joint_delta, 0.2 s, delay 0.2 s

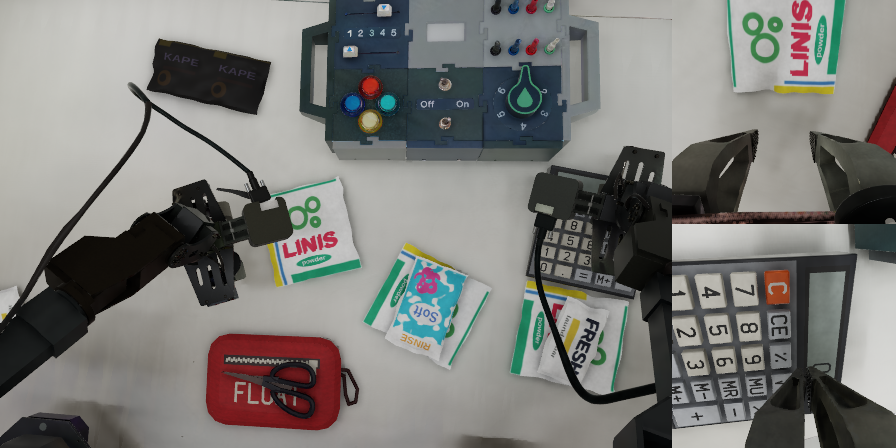R joints -21 25 22 -1 29 -98, 405 -441 65, 22 -7 -97, 95 -20 23, 0. L joints -35 22 18 0 47 37, 336 56 96, 4 -3 -100, -96 -28 -3, 47. Camera 297 -187 860, 9 13 -99, 4 -99 -13

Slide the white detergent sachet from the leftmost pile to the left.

L458568386498551466499
